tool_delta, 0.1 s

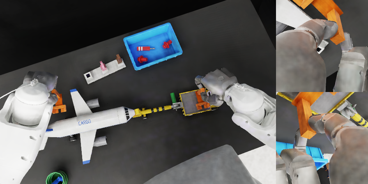R 221 900 191, -13 99 -2, 21 1 -98, 10, tips -38 -89 191, -35 -106 191, -19 -80 96, 0 -82 92, 20 -87 81. L -283 867 178, -11 98 -15, -27 12 95, 9, tips -38 92 190, -38 109 193, -17 78 100, 1 80 93, 21 83 84. Camera 998, 0 98 20, 100 0 0

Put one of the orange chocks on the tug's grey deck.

R501501501500500500490t500500500i500500500l500500500 L500500500500500500491t500499500i500500500m500500500
